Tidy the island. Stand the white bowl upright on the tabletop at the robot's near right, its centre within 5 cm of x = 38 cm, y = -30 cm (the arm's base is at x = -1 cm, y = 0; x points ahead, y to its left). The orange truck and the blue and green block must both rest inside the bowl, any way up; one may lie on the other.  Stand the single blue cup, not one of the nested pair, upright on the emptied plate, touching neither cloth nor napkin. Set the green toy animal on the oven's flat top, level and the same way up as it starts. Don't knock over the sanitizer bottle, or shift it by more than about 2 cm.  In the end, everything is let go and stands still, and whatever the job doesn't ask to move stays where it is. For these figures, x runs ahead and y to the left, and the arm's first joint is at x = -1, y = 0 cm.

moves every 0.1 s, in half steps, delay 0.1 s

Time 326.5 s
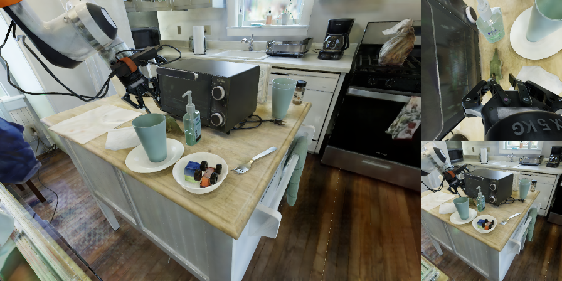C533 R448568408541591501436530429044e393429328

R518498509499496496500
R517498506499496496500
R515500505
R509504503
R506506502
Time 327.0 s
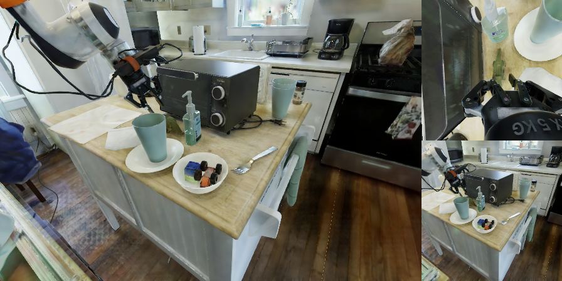C533 R450567409542591502438531428044e393429329

R501506503
hold
hold
hold
hold
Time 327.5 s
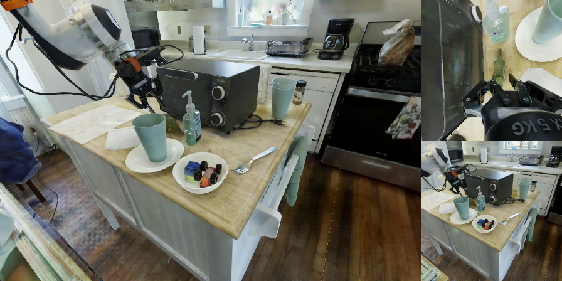C533 R450568409542591502439531427044e394430330

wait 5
R511520504500502500529
R524540509500502500529
R533560508500500500527
R538572507501498498518
R535572504501498498510
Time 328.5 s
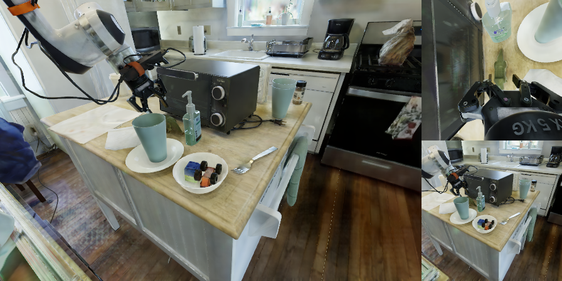C533 R453572409542591503438531427067e395432333

R531564503
R523550502
R516538502
R512524502
R508514503
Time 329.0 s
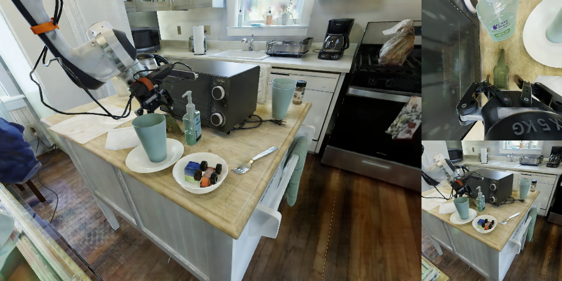C533 R456582409542591503439531427073e397437341

R505506504
R505502504
R505500504
R504502501
R504502501
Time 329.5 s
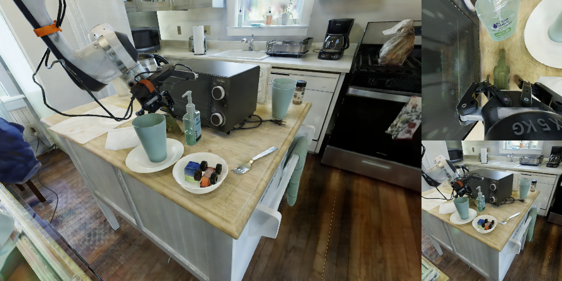C533 R457583409543590503439531427073e398438343

hold
hold
hold
hold
hold
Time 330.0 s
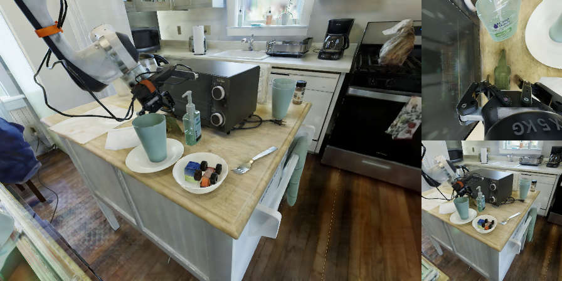C533 R457583409543590503439531427073e398438343

hold
R498500499500500500460
R498500499500500500460
R500500500500500500460
R500502500498500499460
R500502500498500499460
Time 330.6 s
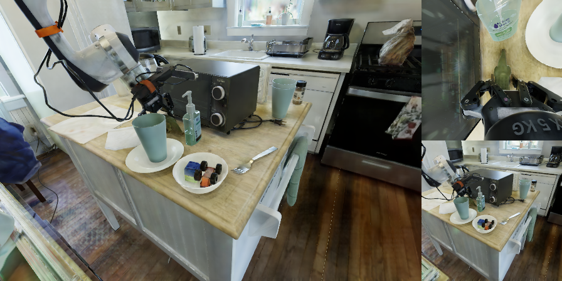C533 R457583409543590503439531427049e398438343

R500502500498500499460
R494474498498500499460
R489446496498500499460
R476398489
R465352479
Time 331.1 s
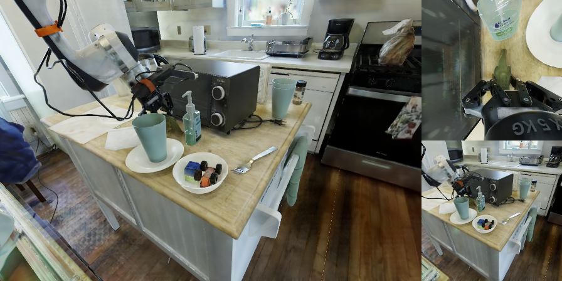C533 R457582410543590504439532427045e397437341

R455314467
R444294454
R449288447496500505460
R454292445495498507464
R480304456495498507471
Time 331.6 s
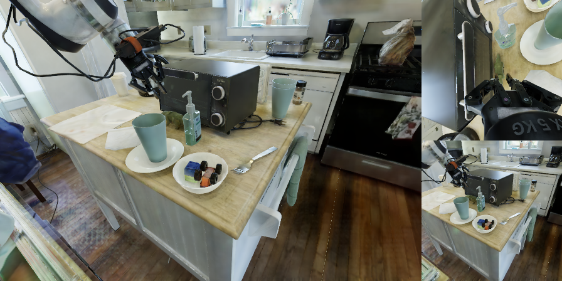C533 R455551411546589504439535429027e392426321

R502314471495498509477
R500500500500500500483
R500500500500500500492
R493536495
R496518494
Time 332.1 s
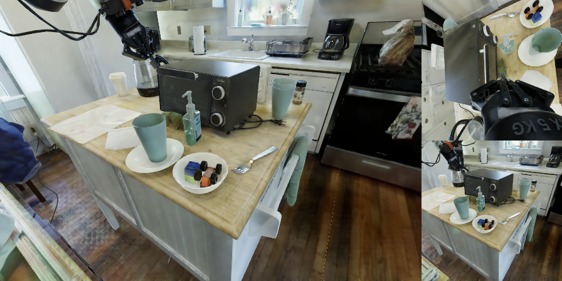C533 R455532410546589505439536429000e389422306

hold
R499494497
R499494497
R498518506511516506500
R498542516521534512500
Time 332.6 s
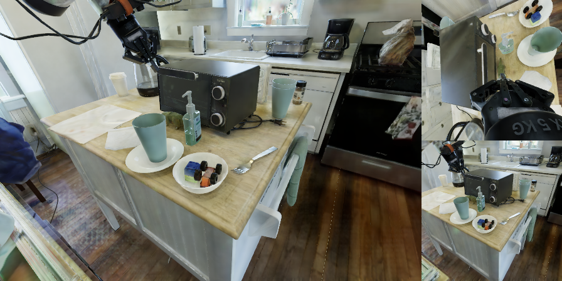C533 R455533410546589504438535430000e389423308

R491562518529550519500
R482578519534560525500
R479580518537566526500
R475576516539568527500
R475570516539570527500
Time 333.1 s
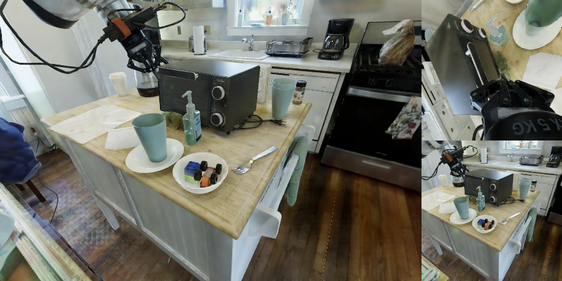C533 R454543414539592509417539461000e391424314

R476564515539570529500
R479560518539570529500
R482560519539570527500
R486560522539570527500
R489562524539572527500
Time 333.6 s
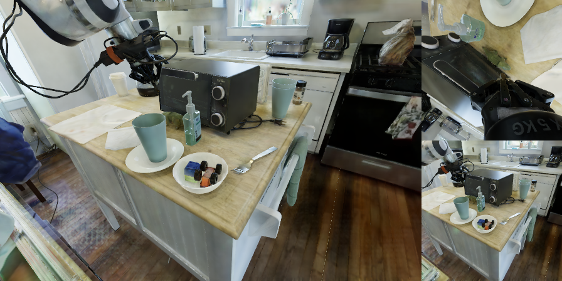C533 R451553419530594518405529510000e393426322

R495564526539570527500
R501566528537570526500
R503572522536566524500
R505576517532562522500
R502558505522544516500
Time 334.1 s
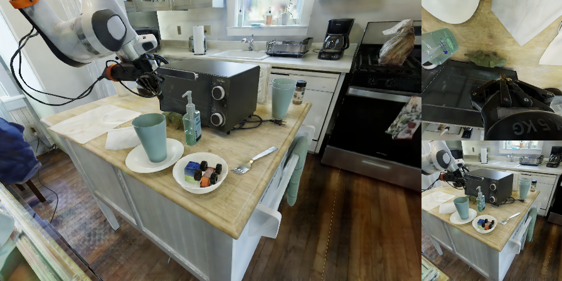C533 R450564425526592531416506554000e395431331

R500538500511526510500
R501516496503514503500
R501502496501508503500
R501498496
R499498496
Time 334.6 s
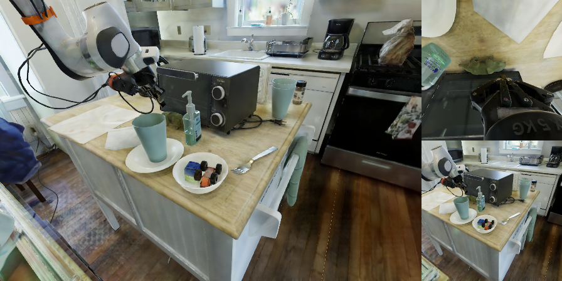C533 R450570426525591533424497565000e396434337

hold
R497498497
R498500495
R500500494
R500500494
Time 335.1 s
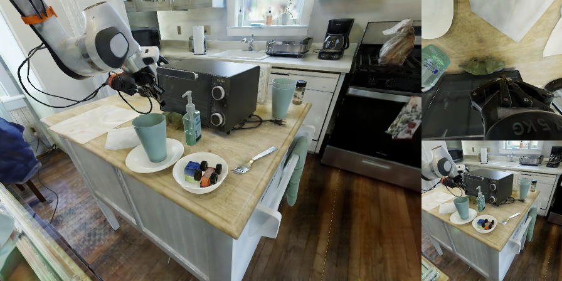C533 R450569426525591534425496567000e396434337

R500500494
R500500494
R498500495
R499500496
hold
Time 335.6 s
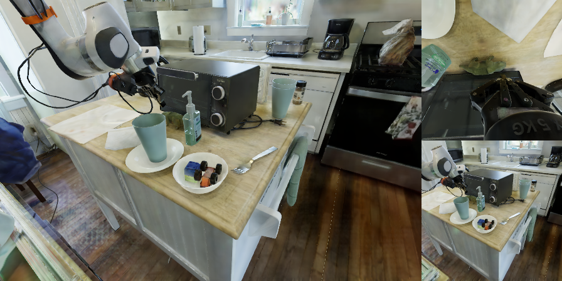C533 R450570425525591533425497566000e396434337

hold
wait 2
R507504509
R517510517
R523520525
R527532531
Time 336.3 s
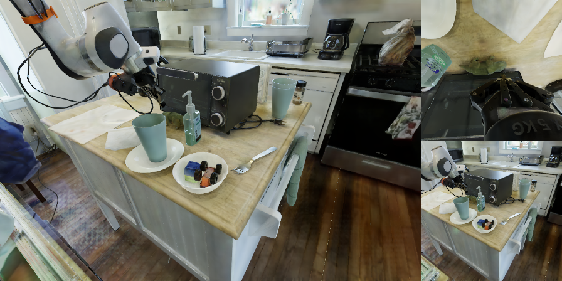C533 R451570425525591533425497566000e396434338

R525544532
R521556529
R516560527
R512558526
R511548527
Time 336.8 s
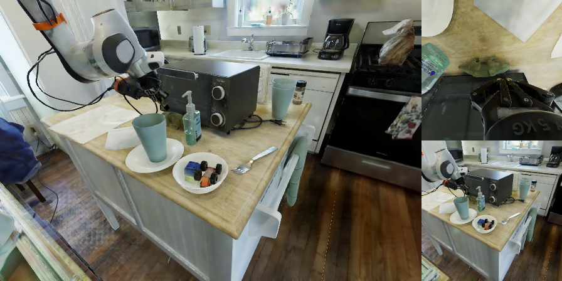C533 R453574427525591532425498566000e398437341

R511544523
R508542518
R505538515
R505532515
R506522519
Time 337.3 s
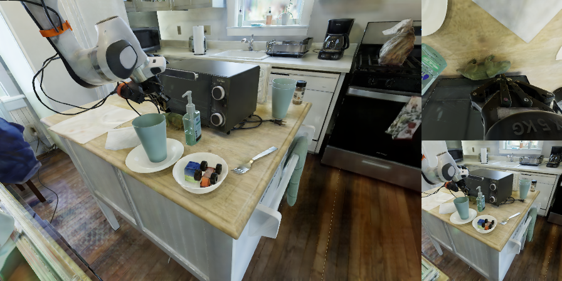C533 R454578427525592531425498566000e399439344

R507516522
R507514522
R508516520
R506514513
R504508508
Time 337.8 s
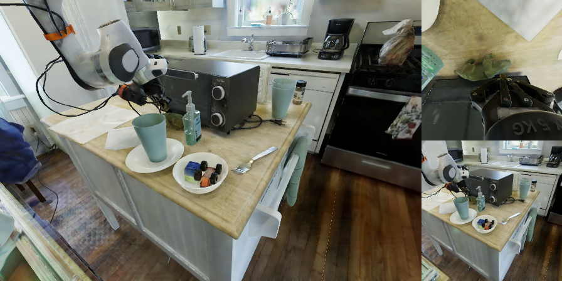C533 R454580429525591533425497566000e400441346

R501502504
R499496502
R499494502
R499494502
R499494502
R499494502
R499494502
R499494502
R499494502
R499494502
R493494491497500501500
R487494483495502502500
R479494471491502507500
R471494462488504510500
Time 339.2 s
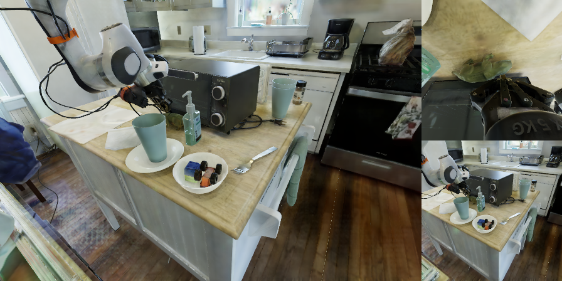C533 R454581430525591533425497566000e401442347

R466498447482504515500
R466500437479504516500
R464502428477504517500
R466504424477504517500
R465504421477502517500
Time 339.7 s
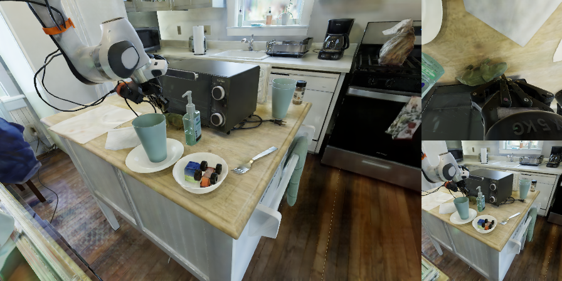C533 R451581426519595526428496569000e403439342

R465504421477500515500
R467504420477498515500
R469504421478498513500
R471504426481498512500
R474504431483498511500
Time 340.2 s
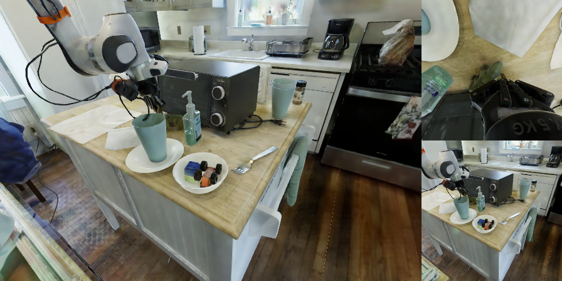C533 R447581419512598517431496572000e403436338

R475482453488496509500
R474462472490496505500
R482434474490510503500
R489414473491526501500
R510416461491546501500
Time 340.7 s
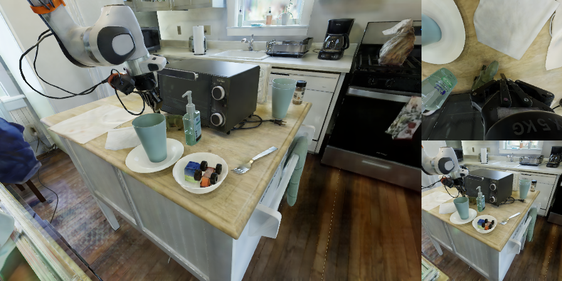C533 R446575417510599513433497574000e402433333

R527426448492560499500
R541450438492558499500
R548472437490552498500
R532490446490534498500
R517502459490518498500
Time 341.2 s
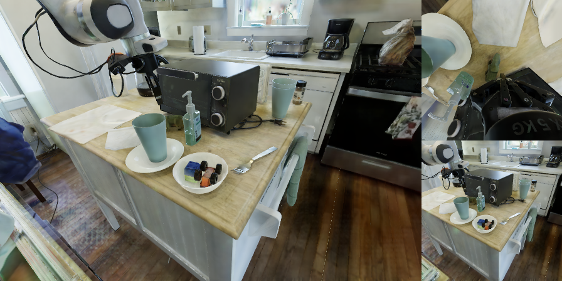C533 R452563412513599510461496592000e397429326

R501506468490508498500
R495508473490502498500
R495508473490500498500
R497508473490500498500
R498506476492500499500
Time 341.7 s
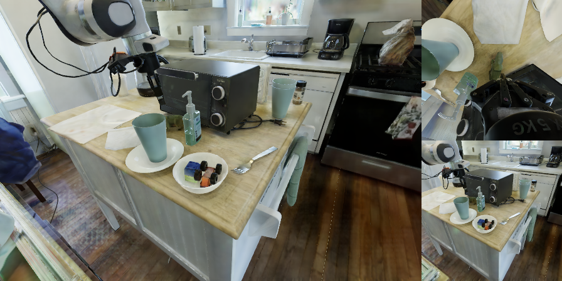C533 R454563410514599508466497594000e397428325

R498502482
R498500489
R496500494
R495498496
R497498497
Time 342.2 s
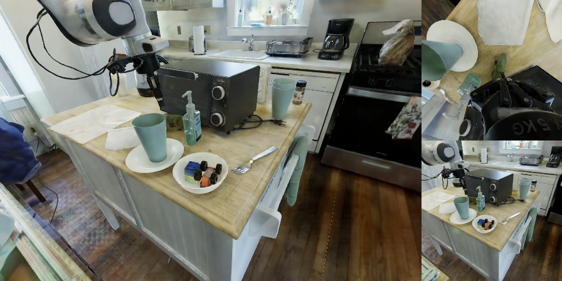C533 R454563408514599505466500594000e397428325

hold
hold
hold
hold
hold
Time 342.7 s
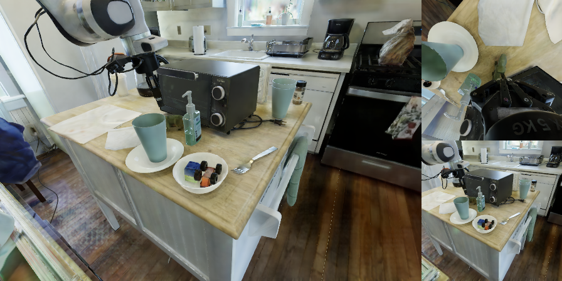C533 R453563408514599505466500594000e397428324

hold
R506514506502502494540
R512526513503502491540
R515540516505504485540
R517552519509504482540
R516560521510506478540
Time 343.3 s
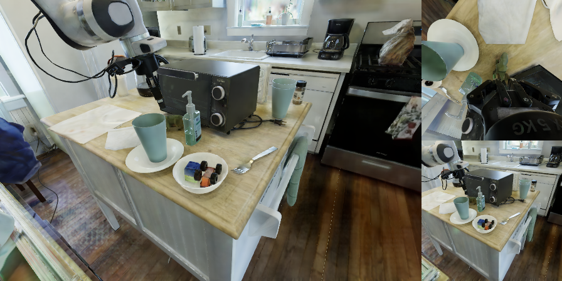C533 R455564407519598505467502594024e397428325

R516564521511506476540
R516564521511506476535
R517562523511506476527
R519560524510506478518
R521560525510506478510
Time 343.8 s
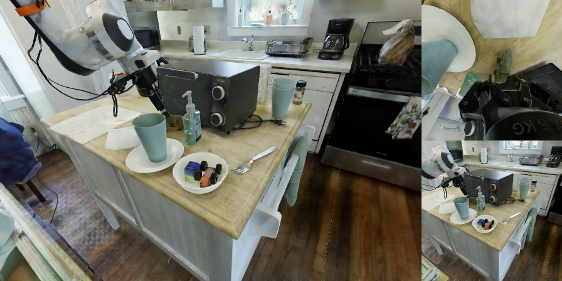C533 R458573408535593508472502596067e397432333

R522556527508504484500
R524556528507502488500
R522550527505500491500
R521544525504498495500
R517534523503496497500
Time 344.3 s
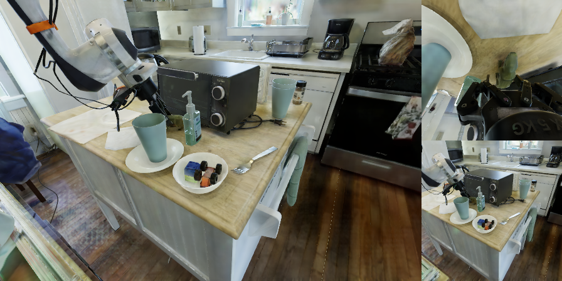C533 R460580408543590509476501597073e393437342

R513524524
R509516522
R507514522
R505512521
R505512517
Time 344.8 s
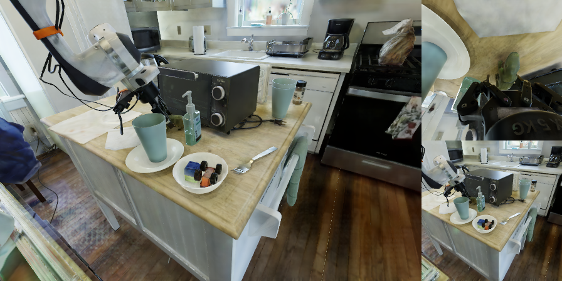C533 R461582409543590510475501597073e393439346

R504512512
R502508507
R501502503
hold
R499496497
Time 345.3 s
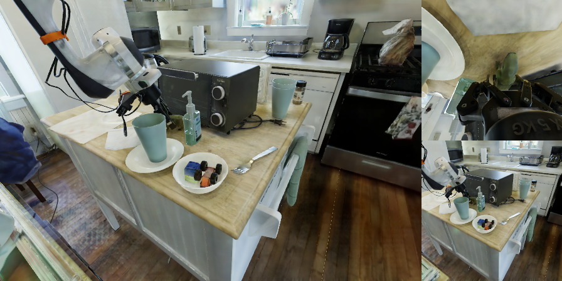C533 R462584411544589511474500597073e393441348

R499496497
R499496497
R497496497
R497496497
R497496497
R497496497
R497496497
R497496497500500500460
R497498497500500500460
R497498497500500500460
R497500497500500500460
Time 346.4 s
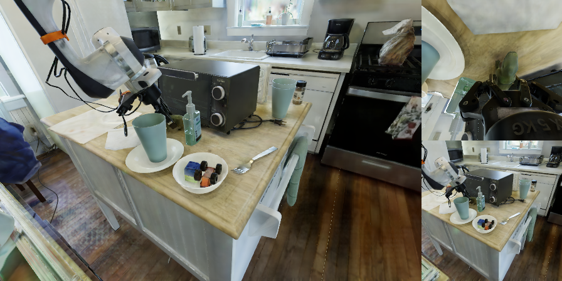C533 R462584411544589512474500597057e393441348

R499500497500500500460
R499500497500500500460
R482494491500500500460
R464488481500500500460
R444462461500500500460
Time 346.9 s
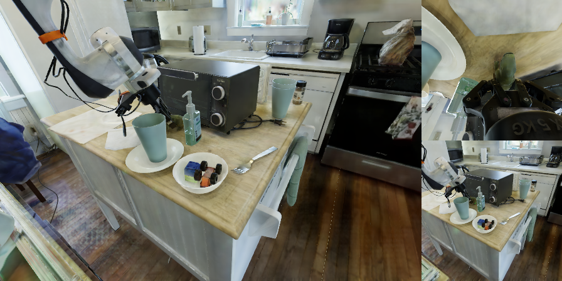C533 R461584410544589511474501597041e392440347

R429436444
R429394432
R435360421
R451330425
R461314426
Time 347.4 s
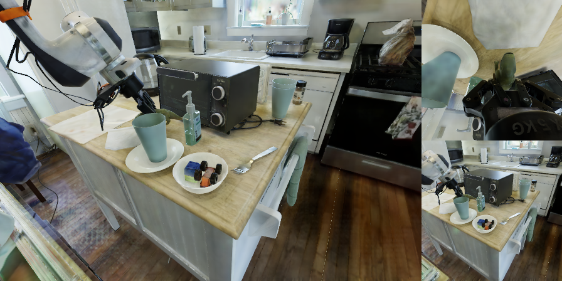C533 R450572402545588511474501597041e389431331

R478304437
R489298447502498507490
R504298465502498507490
R517304476499498508490
R543326505498496506490
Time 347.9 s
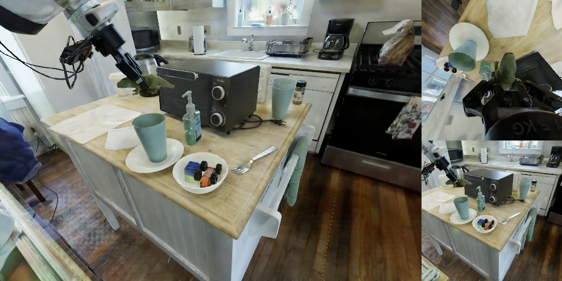C533 R449539395546588512476500597041e397423290

R568344535496498505490
R594382574495498502490
R609416603491500501490
R621456629489500500490
R628484651488500498490
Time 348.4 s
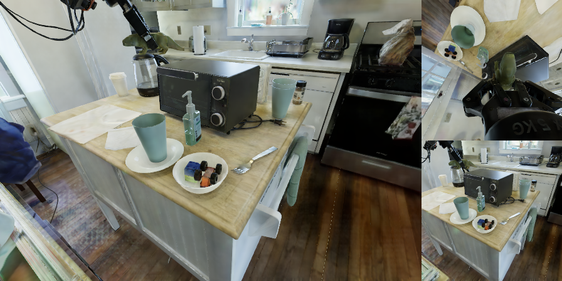C533 R461514402542589516475495597041e398425283

R631502662489498494490
R632510665491498490490
R628518659491498488490
R622524650492496487490
R614538633491496488490
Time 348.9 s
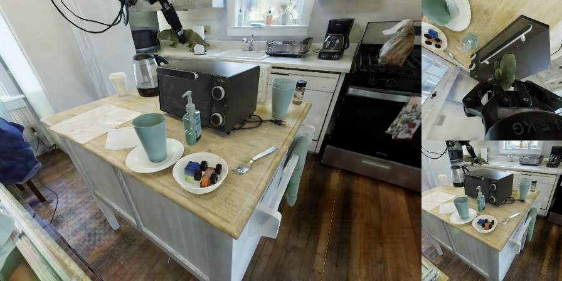C533 R480514423540591514476496597041e392425317

R601550620493496491490
R582562602494494494490
R566570588495494496490
R547572570499494497490
R533570556498494499490
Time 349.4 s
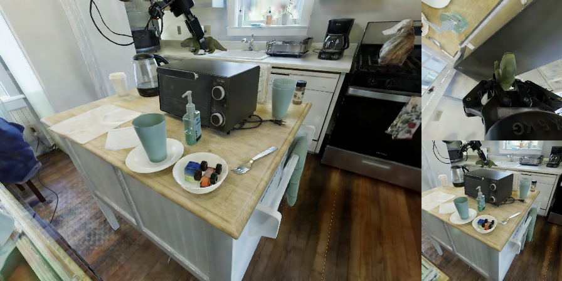C533 R495522438544589511477500597041e392436342

R517562540500494500490
R506554530499494502490
R501540526501494503490
R500528523503494503490
R500522523503494503490
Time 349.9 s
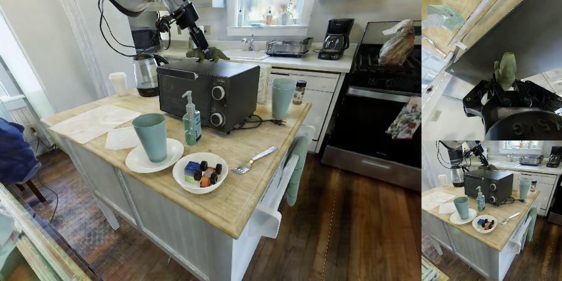C533 R497530440545589509477502597041e393441348

R501520522502494505490
R500520519502494505490
R499520521502494505490
R502516518
R503512514
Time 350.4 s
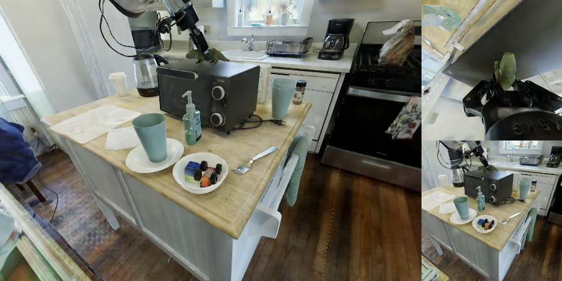C533 R497531442544589511475500597041e393441348

R505506510
R504500508
hold
hold
hold
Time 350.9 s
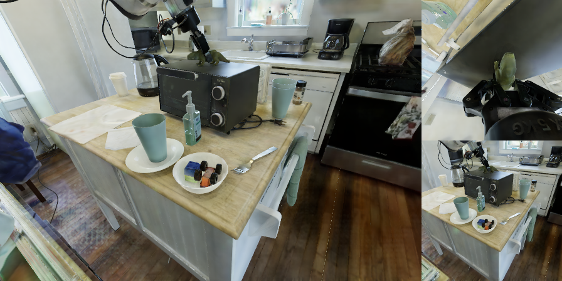C533 R497532443543589512474500596041e394443350

hold
R499500496
R499500496
R499500497
hold
R497500497
R497500497
R497500497498500499532
R497498497498500499532
R497498497498500499532
R497498497498500499525
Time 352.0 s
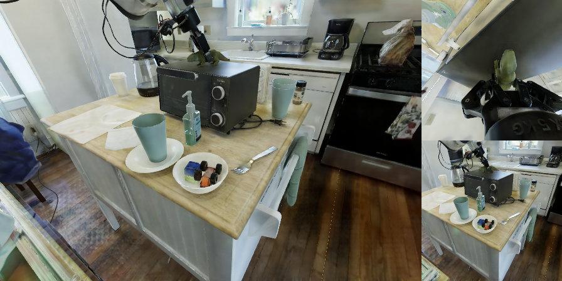C533 R498532443544589512474500597052e394443350

R491472497498500499516
R485448495498500499507
R472406490
R460372481
R446370449
